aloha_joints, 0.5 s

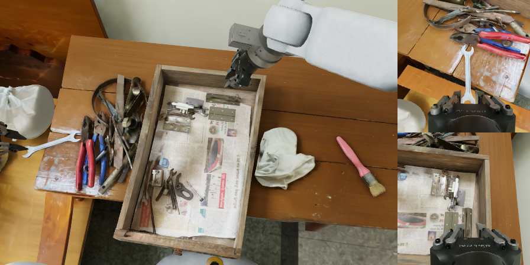R joints -141 -78 82 75 68 -27 -37, 557 42 128, 10 34 -93, 99 2 11, 24. L joints 97 19 -6 -75 -56 -18 50, 352 559 56, 18 -38 -91, -90 -43 0, 29. Camera 89 61 951, 36 4 -93, 12 -99 0
[1.686, 0.324, -0.097, -1.307, -0.985, -0.313, 0.878, 0.28, -2.468, -1.359, 1.436, 1.308, 1.190, -0.473, -0.647, 0.23]

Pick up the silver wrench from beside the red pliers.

[1.880, 0.230, -0.322, -1.285, -0.919, -0.242, 0.844, 0.27, -2.467, -1.359, 1.436, 1.308, 1.191, -0.474, -0.647, 0.23]
